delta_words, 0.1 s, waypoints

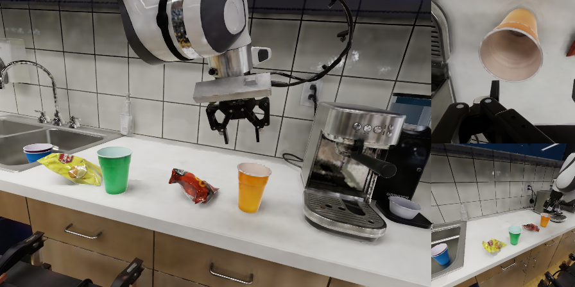R 79 131 501, 28 92 29, -95 23 21, 72. Camera 329, 3 28 96, 100 -10 0

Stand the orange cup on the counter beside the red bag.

R left 12 up 13 near 10 cw 1 tipleft 1 open 15
